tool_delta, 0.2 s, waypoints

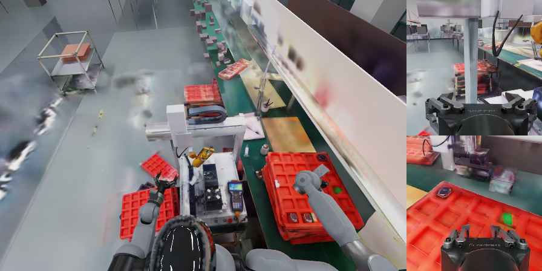R 632 961 488, 68 65 35, 48 -2 -88, 41. L -244 1091 610, 19 26 95, 98 0 -20, 102. Camera 1282, -2 76 64, 100 2 0

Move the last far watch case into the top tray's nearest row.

R553417561485493518499
